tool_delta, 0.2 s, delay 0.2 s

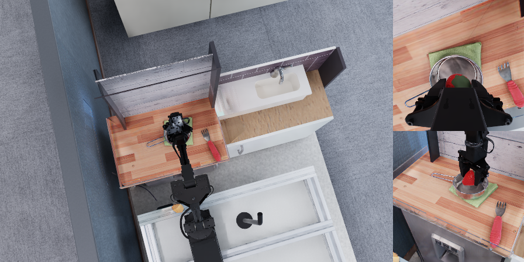R -60 1380 279, 0 100 -1, 100 0 -9, 41. Camera 1438, 0 98 20, 100 0 0

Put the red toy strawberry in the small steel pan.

R501498512500502499485
